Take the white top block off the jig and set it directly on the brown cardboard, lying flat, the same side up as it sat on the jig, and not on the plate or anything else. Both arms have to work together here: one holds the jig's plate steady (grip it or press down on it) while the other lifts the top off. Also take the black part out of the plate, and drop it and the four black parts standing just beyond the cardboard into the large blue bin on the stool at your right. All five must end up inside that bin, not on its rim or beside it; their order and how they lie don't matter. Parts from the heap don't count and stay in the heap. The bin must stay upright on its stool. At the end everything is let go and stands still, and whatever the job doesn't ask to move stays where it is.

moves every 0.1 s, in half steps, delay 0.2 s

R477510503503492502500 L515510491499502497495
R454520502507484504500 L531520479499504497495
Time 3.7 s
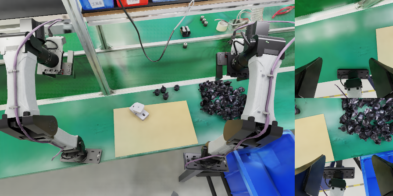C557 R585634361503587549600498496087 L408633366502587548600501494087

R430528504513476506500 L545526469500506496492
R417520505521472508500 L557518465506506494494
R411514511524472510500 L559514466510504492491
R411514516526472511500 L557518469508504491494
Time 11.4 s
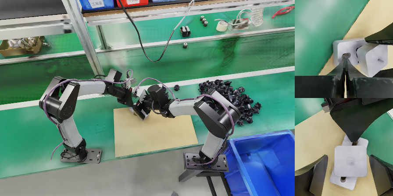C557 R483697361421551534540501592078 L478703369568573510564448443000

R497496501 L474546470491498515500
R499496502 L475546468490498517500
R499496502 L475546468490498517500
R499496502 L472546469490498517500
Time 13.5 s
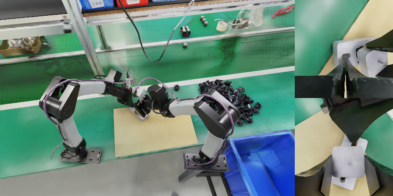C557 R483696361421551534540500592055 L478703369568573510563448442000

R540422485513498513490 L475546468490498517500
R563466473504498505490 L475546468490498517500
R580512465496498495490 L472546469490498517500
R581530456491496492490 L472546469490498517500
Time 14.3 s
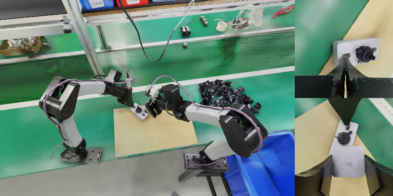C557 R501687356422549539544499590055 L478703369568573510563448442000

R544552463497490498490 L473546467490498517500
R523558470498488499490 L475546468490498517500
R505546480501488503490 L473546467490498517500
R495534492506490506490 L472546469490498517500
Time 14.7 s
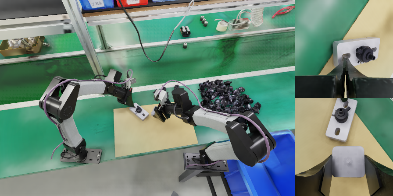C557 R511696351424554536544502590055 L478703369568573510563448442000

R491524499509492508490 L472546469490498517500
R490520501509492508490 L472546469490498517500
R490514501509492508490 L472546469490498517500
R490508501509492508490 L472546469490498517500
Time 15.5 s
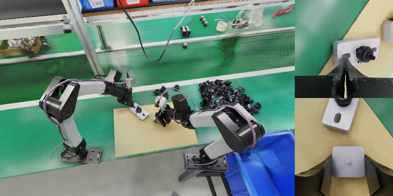C557 R511706351423554535542501591055 L478703369568573510563448442000

R494504494506494506490 L472546469490498517500
R496504491504494505490 L472546469490498517500
R499504490502494504490 L474544470490498517500
R499504490501494503490 L472546469490498517500
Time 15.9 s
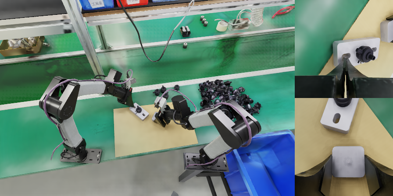C557 R510706351422552536542500591055 L478703369568573510563448442000

R499504490501494503490 L472546469490498517500
R499504490501494503490 L474546470490498517500
R499504490501494503490 L475546468490498517500
R499504490 L475546468490498517500
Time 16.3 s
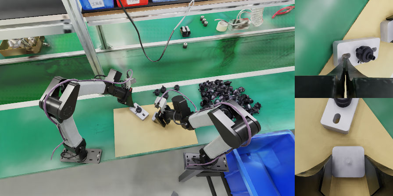C557 R510706351422551536541500591055 L478703369568573510563448442000

R499506490 L472546469490498517500
R500506493 L472546469490498517500
R500506493 L472546469490498517500
R500506493 L472546469490498517500
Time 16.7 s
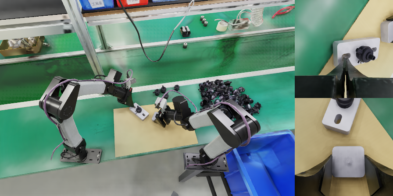C557 R510706351421550535540499592055 L478703369568573510563448442000

R501506494 L472546469490498517500
R503506495 L472546469490498517500
R503506495 L475546468490498517500
R503506495 L475546468490498517500
R503506495 L474546470490498517500
R503506495 L472546469490498517500
R503506495 L472546469490498517500
R503506495 L472546469490498517500
R503506495 L472546469490498517500
R502504497 L472546469490498517500
R503506495 L475546468490498517500
R502504497 L475546468490498517500
R502504497 L473546467490498517500
R501500498497500498532 L480524479490498517500
R500494500497500498532 L487502487490496517500
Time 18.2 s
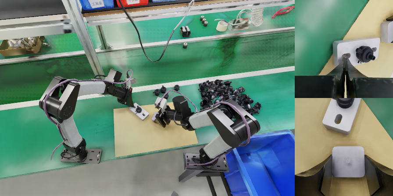C557 R510706351420550535540499592055 L478703369568573510563448442000

R499466502498500499527 L488460488495492511514
R502436513 L490422489504488505505
R497396520506508499500 L477410469506484506514
R486360531509508501500 L464404455507480507509
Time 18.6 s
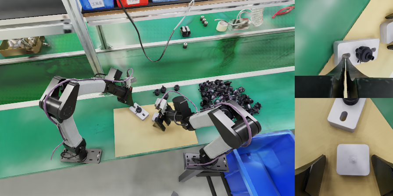C557 R511706347421553530538504593086 L478700369567574511565450443008

R461374544511518502494 L450432436502478513530
R444408545507528500494 L437468419492476521521
R432458545502538497489 L429496409486476527533
R428474559504546498493 L429502409486476527521
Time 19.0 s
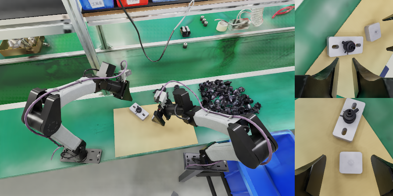C557 R506690349420551532538502592081 L474682366567570524568455442035

R421472576510552504489 L429498409489476526532
R413458588516556508493 L428496411489476526520
R413454592522554514490 L435500423488478523524
R416454591525550517494 L441510431486480522512
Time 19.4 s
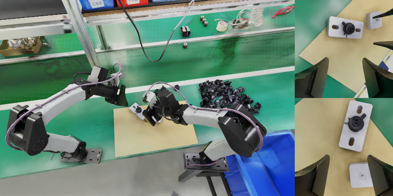C557 R496696350431561538551504586067 L466677356560574530575460448075

R438452582525542517500 L454520446485484521508
R455458569523532519500 L463528456485488517500
R465458561524526522500 L473528467486490515500
R467462555522520521500 L477524472490492513500
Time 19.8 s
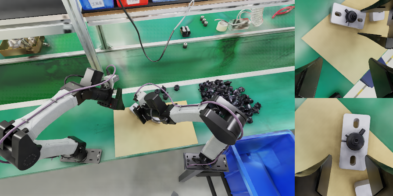C557 R489701355438562548562502578062 L462675351555577532580463453086

R469470547521516520500 L481522474491492511500
R473470540520514517500 L481520474492492509500
R476472535518512516500 L485516479493494507500
R481478531518512513500 L489510487496496507500
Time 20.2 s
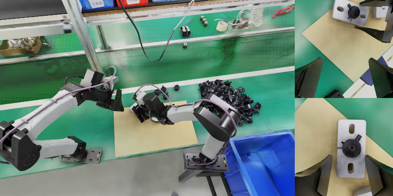C557 R487702358438559552565502576062 L460677349552580531582464455086

R485486528514510511500 L496504495
R487490525513510510500 L498502499
R491494523511510509500
R493494519510510506500
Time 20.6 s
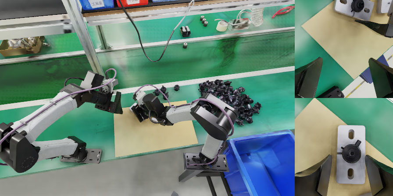C557 R485702359436555554565501576062 L459678347549582530583465457086

R496494518507510504500
R498494515506510501500
R498494515506510501500
R498494515506510501500
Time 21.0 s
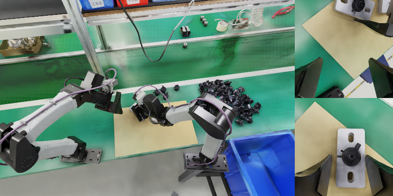C557 R485702360436553555565501576062 L459678347549582530584465457086

R498494515506510501500
R499494513505508503500
R500494512503508502500
R499492509
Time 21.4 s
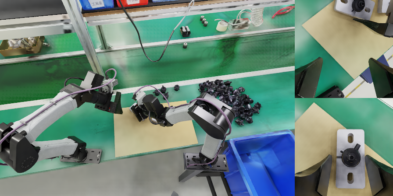C557 R485702360437552557567500574062 L459678347549582530584465457086

R496486507
R493482507504500505500
R492482505504498505500
R492482505504498505500
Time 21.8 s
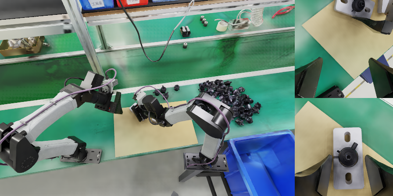C557 R485703361439554559569500572062 L459678347549582530584465457086

R492482505504498505500
R492482505504498505500
R492484505
R492484505
R492484505
R493484503
R495486504
R496488502
R496494502
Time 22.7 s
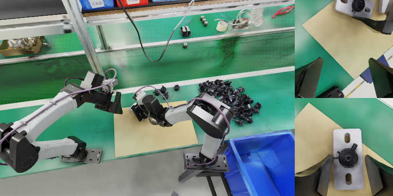C557 R485702361438552559569500572062 L459678347549582530584465457086

hold
hold
hold
R499500502500500500460
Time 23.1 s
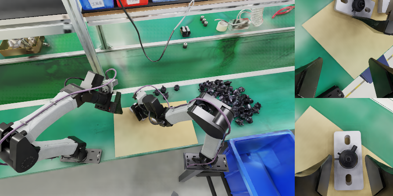C557 R485701362438551559569500572062 L459678347549582530584465457086

R500500500500500500460
R499500502500500500465
R500500500498500499481
R500500500498500499481
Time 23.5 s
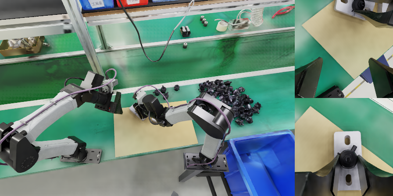C557 R485701362438551559569500572032 L459678347549582530584465457086

R500502500498500499481
R500474500502500504490
R500446500506500509490
R513410501511502513490
R529388502510504518490
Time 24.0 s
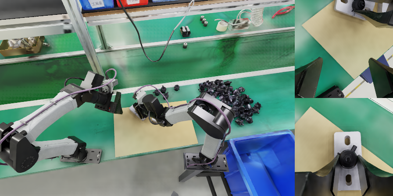C557 R485699362437550560569500572032 L459678347549582530584465457086

R559426499501508510490
R586480497489512498490
R603534493480514487490
R608562484471514482490
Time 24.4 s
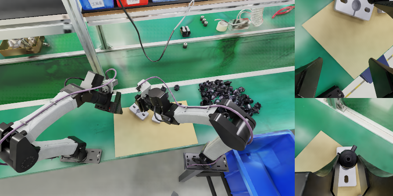C557 R488677365433534566571502570032 L459678347549582530584465457086

R608560481470514484490
R603550481472514488490
R602546478472512488490
R602548476470512488490
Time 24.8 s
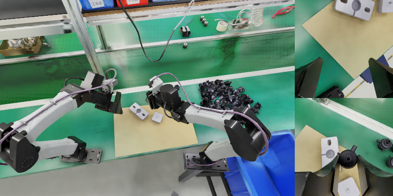C557 R504678366441542569577504563032 L459678347549582530584465457086

R600550475470512488490
R600552467470510488490
R598554462470510488490
R595554460470508488490
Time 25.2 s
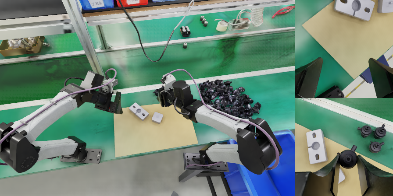C557 R519677368449547572583507555032 L459678347549582530584465457086

R592550453470508488490
R591552448468508487490
R588550444467508489490
R587548438467508489490
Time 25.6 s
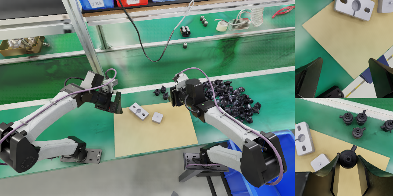C557 R534677366456553573588509547032 L459678347549582530584465457086

R584546432467508492490
R578540430469506493490
R575534427469506493490
R572534425468506495490
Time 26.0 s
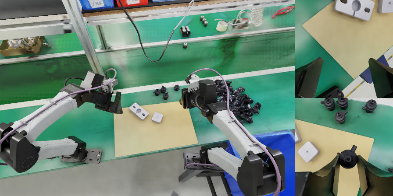C557 R549678361465560572592509537032 L459678347549582530584465457086

R568530424470506496490
R567520429472504497490
R566516430473504498490
R562516433474504500490
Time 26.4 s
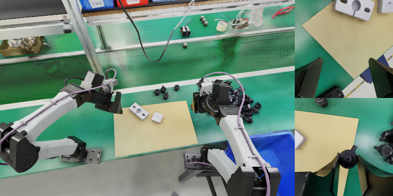C557 R563680354474567569596509528032 L459678347549582530584465457086

R560518433474502500490
R558518437473500502490
R557516441475500503490
R555518445474500505490
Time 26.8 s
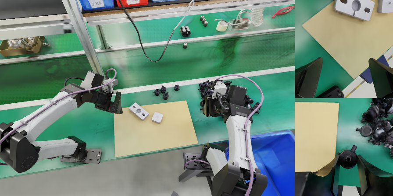C557 R578679347483573567598507517032 L459678347549582530584465457086

R555524445474500508490
R551522447477500507490
R551518444477502507490
R549516443479502508490
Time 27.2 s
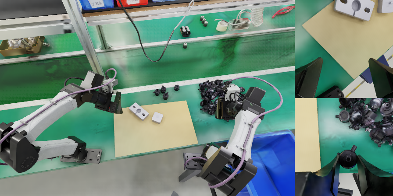C557 R592679342490579561599505509032 L459678347549582530584465457086

R547512442479502508490
R543514437479504511490
R539516432479504511490
R536518430479506511490
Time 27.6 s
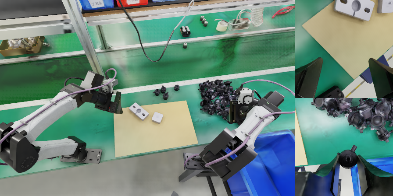C557 R606679335497583556600503502032 L459678347549582530584465457086

R533518427479506511490
R534518422477506511490
R532518421477508511490
R530518420477508511490
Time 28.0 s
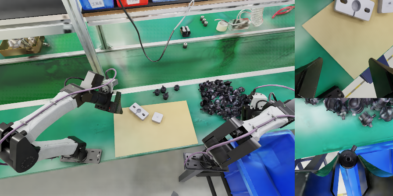C557 R617679326503586551600500494032 L459678347549582530584465457086

R527520418477508514490
R525520421479508515490
R505520442483504516490
R495518450485502517490
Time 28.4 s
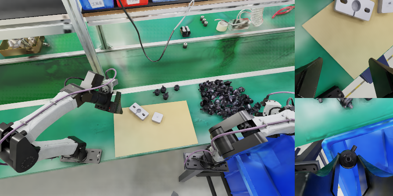C557 R628679315510589544599497486032 L459678347549582530584465457086

R493518454485502517490
R497518451487504518490
R495520455487506518490
R488520462489504519490
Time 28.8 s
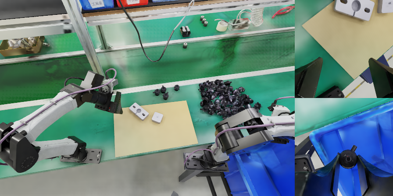C557 R633679309513591540598494483032 L459678347549582530584465457086

R478518475490502520490
R477518476492502521490
R476518478492502521490
R478520475492502521490
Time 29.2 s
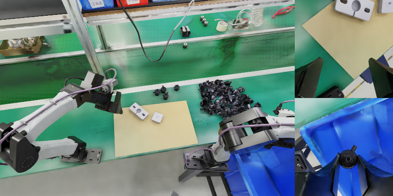C557 R636679306514592537598493481032 L459678347549582530584465457086

R477520476493502519490
R477520476495504520490
R476518478495502520490
R473518483495502520527
